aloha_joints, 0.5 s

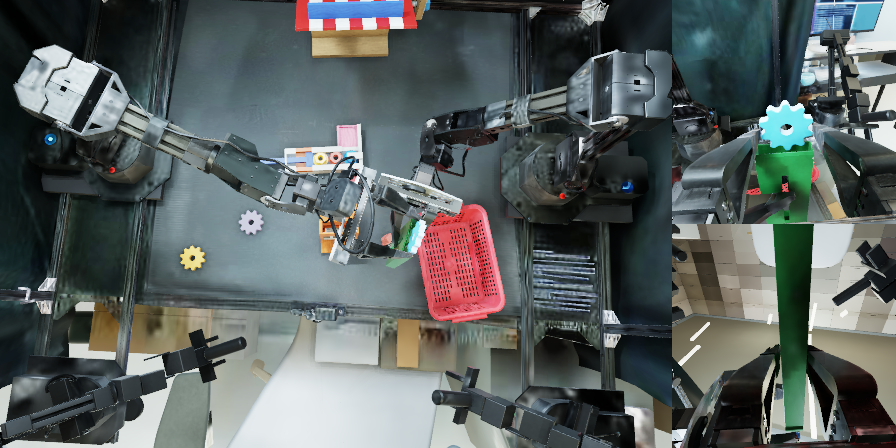R joints -4 4 44 -81 -82 -140, -193 -130 229, -96 26 -1, -26 -96 -3, 17. L joints -19 13 4 -16 -14 13, -193 -128 325, -28 -96 -6, -96 27 4, 52. Camera -311 -21 1048, 18 1 -98, 6 -100 0
[-0.331, 0.218, 0.078, -0.279, -0.248, 0.227, 0.88, -0.073, 0.071, 0.763, -1.416, -1.435, -2.451, 0.29]

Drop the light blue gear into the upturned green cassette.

[-0.328, 0.216, 0.075, -0.274, -0.251, 0.226, 0.66, -0.077, 0.068, 0.771, -1.409, -1.429, -2.446, 0.03]
